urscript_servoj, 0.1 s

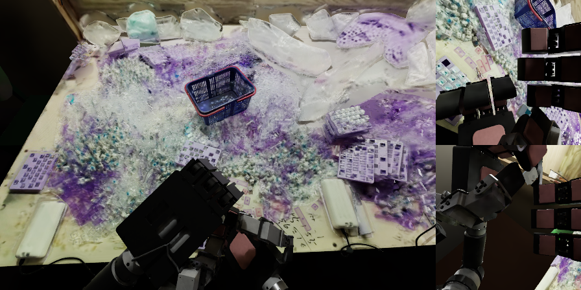R joints 88 -92 -137 -62 89 -17 56, 295 -5 190, 90 11 43, 12 88 -46, 36, tips -21 92 161, -34 129 158, -38 149 132, -36 167 106. L joints 94 100 117 67 -143 -43 -18, 301 -21 210, -15 -95 -29, -99 15 0, 13, tips -19 -100 155, -30 -118 138, -41 -127 106, -39 -147 82. Camera 215 1 619, 53 -3 -85, -3 -100 2
servoj([1.5357, -1.6104, -2.3946, -1.0902, 1.5552, -0.3053, 0.9737]) # right
rq_move(177) # right
set_thumb([-0.021, 0.092, 0.161]) # right
set_index([-0.034, 0.129, 0.158]) # right
set_middle([-0.038, 0.149, 0.132]) # right
set_ring([-0.036, 0.167, 0.106]) # right
servoj([1.6400, 1.7463, 2.0463, 1.1736, -2.4900, -0.7517, -0.3089]) # left
rq_move(229) # left
set_thumb([-0.019, -0.100, 0.155]) # left
set_index([-0.030, -0.118, 0.138]) # left
set_middle([-0.041, -0.127, 0.106]) # left
set_ring([-0.039, -0.147, 0.082]) # left

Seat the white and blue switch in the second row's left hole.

servoj([1.5362, -1.6037, -2.3993, -1.0925, 1.5543, -0.3070, 0.9813]) # right
rq_move(179) # right
set_middle([-0.038, 0.148, 0.132]) # right
rq_move(230) # left
set_thumb([-0.020, -0.100, 0.156]) # left
